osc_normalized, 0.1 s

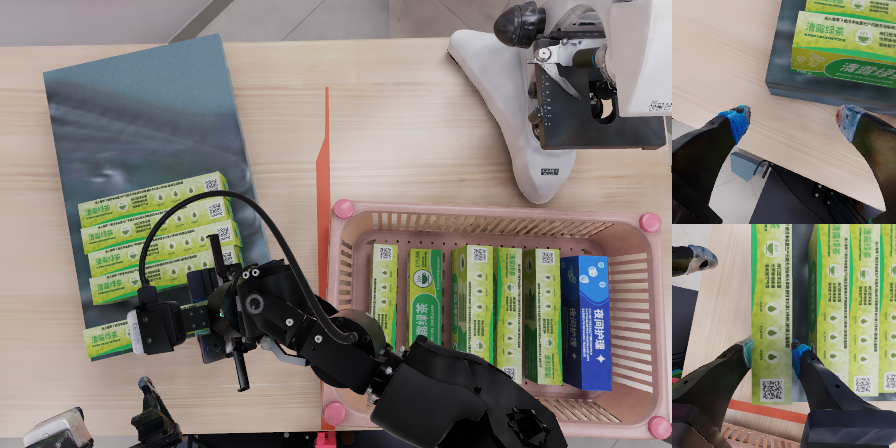R 263 144 133, -10 55 -83, 98 20 1, 27. L 169 253 125, 66 28 -70, 38 -93 -1, 80. Camera 292 -18 714, 13 -1 -99, -3 -100 0

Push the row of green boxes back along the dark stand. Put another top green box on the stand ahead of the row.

[-0.002, -0.005, -0.043, -0.008, -0.002, 0.003, 1.00, 0.000, 0.000, 0.000, 0.000, 0.000, 0.000, -0.72]
